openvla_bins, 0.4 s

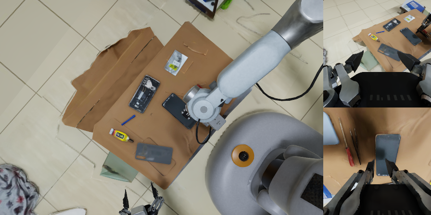R 113 5 919, -2 4 100, -67 74 -4, 31. L -83 280 788, -23 -65 72, 95 -32 2, 92. Camera 966, 0 -6 -100

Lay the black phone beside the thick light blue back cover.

121 136 131 125 131 129 88 128 128 128 128 128 128 255
